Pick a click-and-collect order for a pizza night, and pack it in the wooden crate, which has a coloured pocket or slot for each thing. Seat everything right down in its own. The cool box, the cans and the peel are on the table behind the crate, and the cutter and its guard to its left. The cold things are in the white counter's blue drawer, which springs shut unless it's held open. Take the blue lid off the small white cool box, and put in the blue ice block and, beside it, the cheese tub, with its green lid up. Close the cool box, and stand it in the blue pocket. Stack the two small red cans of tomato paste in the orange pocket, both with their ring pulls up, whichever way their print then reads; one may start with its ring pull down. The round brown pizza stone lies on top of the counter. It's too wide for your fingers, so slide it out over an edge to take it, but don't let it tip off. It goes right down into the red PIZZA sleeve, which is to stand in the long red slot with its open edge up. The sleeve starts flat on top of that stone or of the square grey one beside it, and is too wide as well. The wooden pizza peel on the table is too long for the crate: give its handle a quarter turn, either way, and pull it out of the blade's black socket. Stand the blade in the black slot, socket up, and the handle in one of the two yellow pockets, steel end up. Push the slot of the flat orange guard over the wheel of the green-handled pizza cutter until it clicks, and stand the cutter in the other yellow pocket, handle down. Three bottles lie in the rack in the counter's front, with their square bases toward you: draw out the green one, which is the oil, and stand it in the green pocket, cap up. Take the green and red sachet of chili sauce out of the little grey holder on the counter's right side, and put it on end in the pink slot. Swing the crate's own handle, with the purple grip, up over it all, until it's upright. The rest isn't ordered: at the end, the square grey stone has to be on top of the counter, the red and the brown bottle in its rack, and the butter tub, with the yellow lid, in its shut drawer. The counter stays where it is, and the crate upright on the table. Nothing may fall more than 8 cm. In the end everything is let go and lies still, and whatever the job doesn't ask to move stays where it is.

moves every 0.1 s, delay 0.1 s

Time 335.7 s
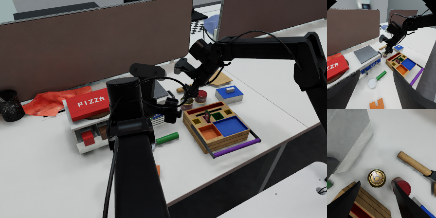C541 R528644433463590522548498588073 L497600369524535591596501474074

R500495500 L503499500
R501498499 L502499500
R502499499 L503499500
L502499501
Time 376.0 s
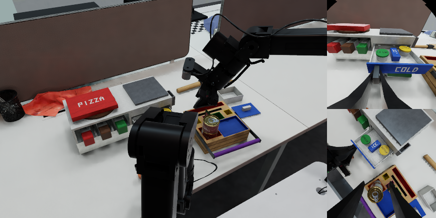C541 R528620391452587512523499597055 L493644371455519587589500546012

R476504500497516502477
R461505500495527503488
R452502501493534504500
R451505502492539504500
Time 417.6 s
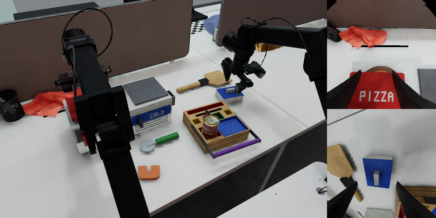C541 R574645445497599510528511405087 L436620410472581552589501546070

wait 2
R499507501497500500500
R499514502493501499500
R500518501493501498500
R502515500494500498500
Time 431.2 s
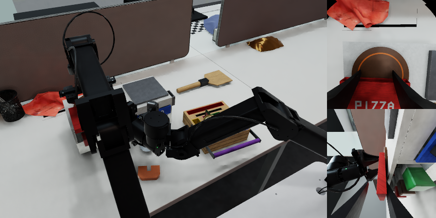C541 R463624384426500567500600499038 L442628400482593532589501545070

R499508501 L497493503503499501500
R499508501 L497493503503499501500
R499507501 L497493503503499501500
R499507501 L497493503503499501500
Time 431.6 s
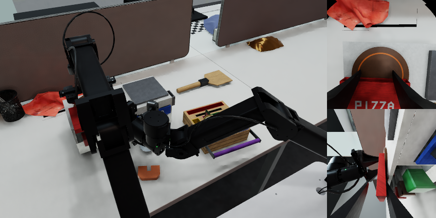C541 R463625384426501567500600499038 L442628400482593532589501545070

R500506501 L497494503
R500503500 L498494503
L498494503
L499495503
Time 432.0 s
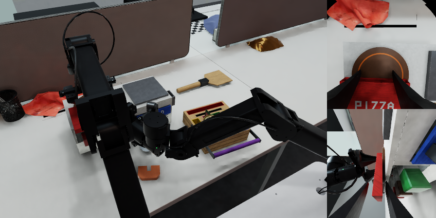C541 R463626384426502567501600499038 L441628400482593532589501545070

L499497502
L499497501
L500498501
hold
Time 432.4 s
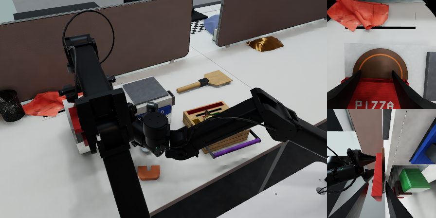C541 R463626384426502567501600499038 L441627400482592534589501545070

hold
hold
R500500501500500500462
R500500501500500500462
R500500500500500500477
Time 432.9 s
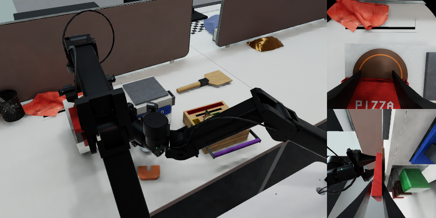C541 R463627384426502567502600499016 L441627400482592534589501546070

R500499500500500501484
R500498500500500501484
R500498500500500501484
hold
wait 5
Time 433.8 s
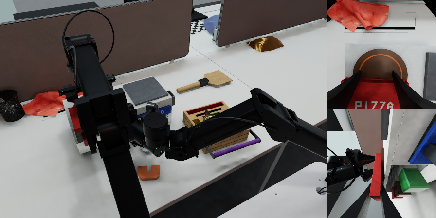C541 R463627384426502567502600499016 L441627400482592534589501546070

hold
R506495496500500501490 L499492499504503502468
R512491492500500503490 L498484499508505504468
R519484485501496503490 L501471500516508504481
R523479479501492504490 L504465500520509502500
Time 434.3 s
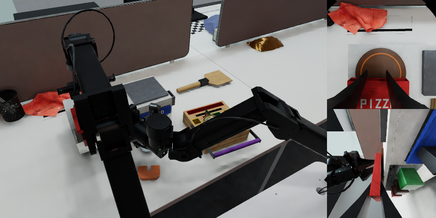C541 R467627382425501566501600499016 L441622399481588543591500542039

R531470485503483506490 L518466501520508491500
R537467493504476506490 L531471501518506481500
R542466504504474506490 L540479498514506473500
R545468510504475506490 L542482496513505470500
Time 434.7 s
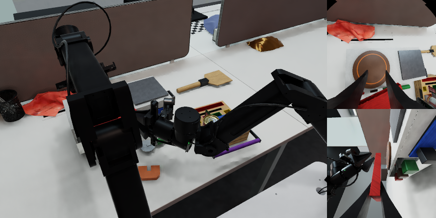C541 R479619377412497547497600501016 L449610399496578562592478533038

R547472507503474505490 L542483492511506470500
R548475504503474505490 L542483490510506470500
R550477503503475505490 L542483486509508469500
R551479503503475504490 L542484483509508469500
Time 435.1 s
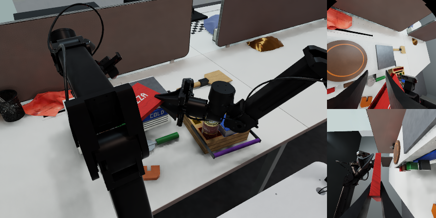C541 R500609383402491515491600501016 L466602394531562572575438521038

R552480502503476504490 L541485479507510469500
R553481502503476504490 L540484477507511470500
R551484511503482503490 L538484472505512470500
R549486520502489502490 L537484469504513470500
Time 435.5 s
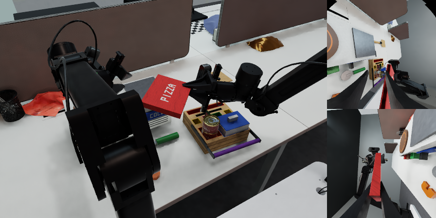C541 R518602386402486489486599501016 L480597386555542572552415510038

R529492514501495501490 L538487473504513473500
R510497502 L539490478504512477500
R501501495 L536495492503507486500
R500500498 L532498504502504493500
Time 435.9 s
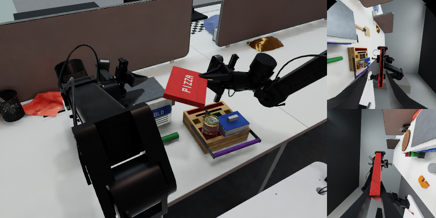C541 R528599391403484482484599501016 L494593377573519565524403502038

L518500506501501497500
L505502504
L499502501
L500503501
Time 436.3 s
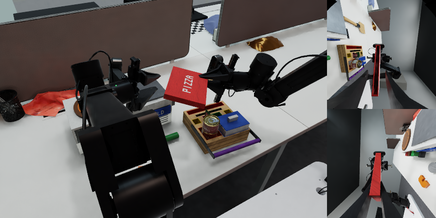C541 R528599391403484482484599501016 L500592378575515564520402499038

L500503500
L500503500
L500503500
L500502500
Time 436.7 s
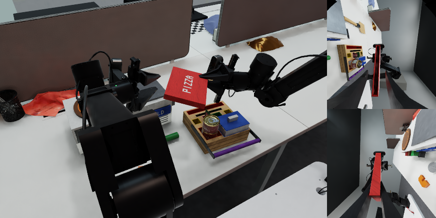C541 R528599391403485482484599501016 L500592378575515564520402500038

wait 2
L504502502
L509503503500501499500
L513503505
L513503505
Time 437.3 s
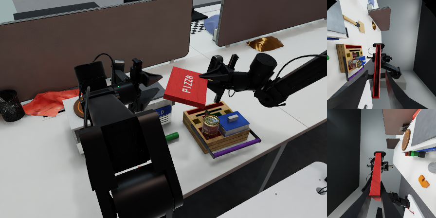C541 R528599391403485482484599501016 L502593378576514563519402499038

L511502505
L506501503
L504500503
L505500503
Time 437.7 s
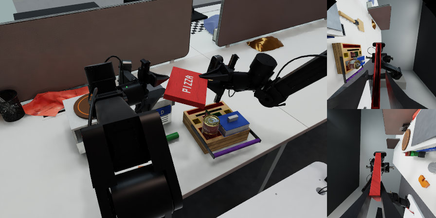C541 R528599391403485482484599501016 L506595380576514563519402500038

L507500503
L507500503
L507500503
L505500502
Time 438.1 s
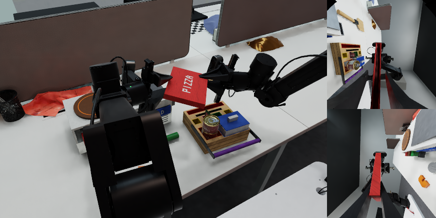C541 R528599391403485482484599501016 L509595381576515563519402500038

L502500501
hold
hold
hold
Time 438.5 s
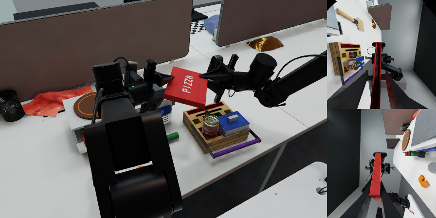C541 R528599391403485482484599501016 L510595381576515563519402500038

hold
L500499500500500499462
L500499500500500499462
L500499500500500500477
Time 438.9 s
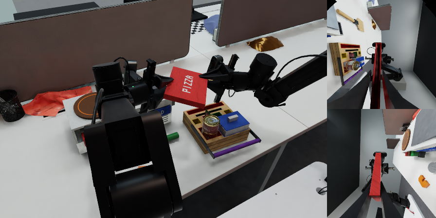C541 R528599391403485482484599501016 L510595381576514563518402500020

L500500500500500500485
L500500500500500500485
L500500500500500500485
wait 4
R500500500500500500528
R500500500500500500528
R500500500500500500521
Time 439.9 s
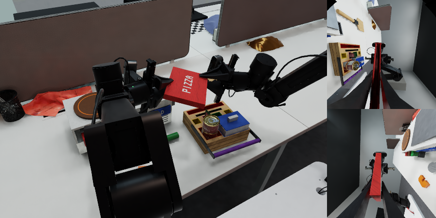C541 R528599391403484483484599501039 L510595381576514564518402500016

hold
hold
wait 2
R510503501
R520505503
